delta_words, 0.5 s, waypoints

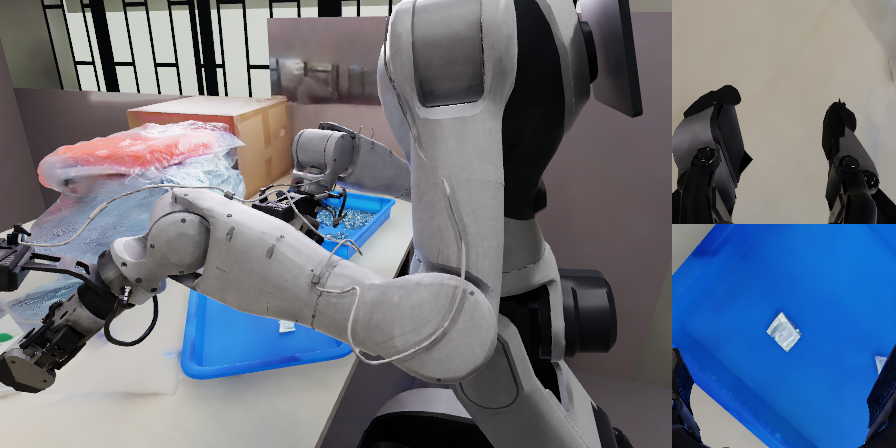R -101 404 731, -31 82 -48, -84 0 54, 120. L -373 357 426, -78 57 -26, -31 0 95, 51. Camera 534, 0 39 92, 100 0 0

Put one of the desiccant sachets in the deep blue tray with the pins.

R right 1 down 102 near 1 tipaway 0 close 53 L right 0 tipaway 0 open 1
